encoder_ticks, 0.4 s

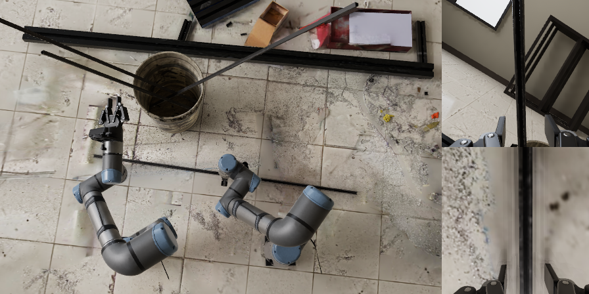R joints -37 -98 -132 -40 90 151, 353 -83 18, -1 0 -100, -99 15 1, 44. L joints -59 -82 -129 31 59 -33, 576 359 481, 100 0 0, 0 -84 54, 44. Camera -4 -3 2386, 20 -2 -98, -1 -100 2
1628,936,548,1588,3075,3770,44,1371,1113,581,2396,2724,1678,44

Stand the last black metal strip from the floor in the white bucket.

1629,937,547,1590,3073,3770,4,1372,1113,581,2396,2723,1678,44
